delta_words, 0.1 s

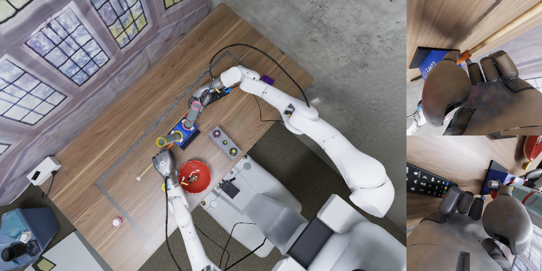R -31 1051 308, -17 54 -82, 60 -60 -52, 45, tips -52 -133 237, -48 -190 237, -17 -140 135, 2 -140 134, 18 -144 125. L -180 1071 121, -18 85 49, -65 -48 59, 15, tips -56 152 225, -56 177 225, -28 144 137, -6 147 132, 11 152 128. Camera 1123, 0 98 17, 100 0 0

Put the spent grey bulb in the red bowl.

R left 3 down 4 near 7 tipaway 2 ccw 2 tipright 3 open 2t500499500i500501500r500500500 L right 1 up 1 away 1 tipaway 0 close 15t500500500i500499500l500500500
